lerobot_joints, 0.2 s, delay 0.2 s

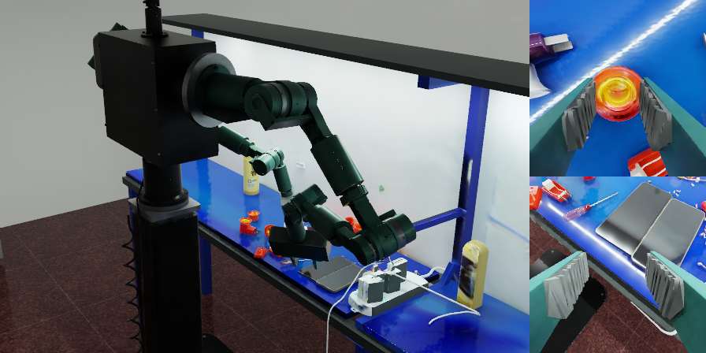R joints -97 49 38 -129 -9 59 46, 251 -244 87, 50 39 -77, 62 -78 0, 51. L joints 39 115 -18 -27 -34 59 -37, 405 -34 28, 22 -15 -96, -58 -82 0, 35. Camera -762 -1441 911, 55 76 -34, 81 -59 0
{"right_j1.pos": -96.9, "right_j2.pos": 48.6, "right_j3.pos": 37.6, "right_j4.pos": -128.5, "right_j5.pos": -9.3, "right_j6.pos": 59.2, "right_j7.pos": 46.1, "right_grip.pos": 63, "left_j1.pos": 38.7, "left_j2.pos": 114.8, "left_j3.pos": -17.9, "left_j4.pos": -26.6, "left_j5.pos": -34.1, "left_j6.pos": 59.3, "left_j7.pos": -36.6, "left_grip.pos": 44}

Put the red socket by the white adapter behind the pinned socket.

{"right_j1.pos": -96.1, "right_j2.pos": 48.1, "right_j3.pos": 37.7, "right_j4.pos": -128.4, "right_j5.pos": -8.3, "right_j6.pos": 58.9, "right_j7.pos": 46.0, "right_grip.pos": 63, "left_j1.pos": 38.6, "left_j2.pos": 107.1, "left_j3.pos": -21.3, "left_j4.pos": -46.8, "left_j5.pos": -32.0, "left_j6.pos": 72.0, "left_j7.pos": -38.4, "left_grip.pos": 30}
